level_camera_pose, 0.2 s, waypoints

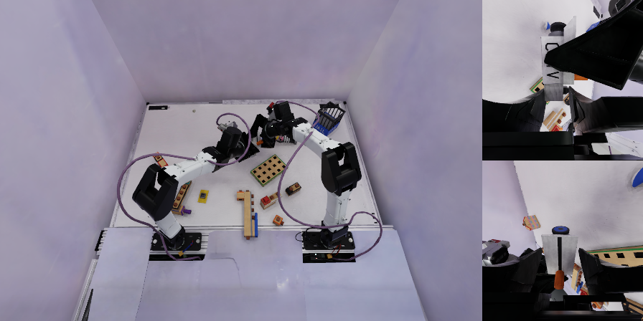R 38 812 585, -70 64 32, 67 74 -3, 81. L 36 815 527, 53 58 62, 72 -69 4, 43. Camera 953, -2 86 51, 100 2 0
R510703396430564532567574497081 L509704382553558562572431504043

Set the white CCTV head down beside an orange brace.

R510704396431566531568573497041 L509704382552558563572431504000
